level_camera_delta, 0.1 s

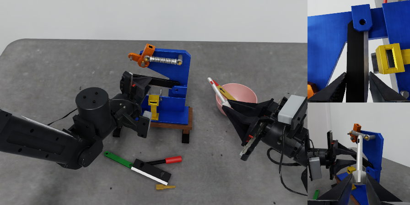R 154 407 358, -76 0 65, 65 1 76, 16. L -18 462 483, 59 5 80, -12 99 2, 29. Camera 618, 0 74 67, 100 0 0

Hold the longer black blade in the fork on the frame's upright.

R500500500500500500484 L503505499499501500471
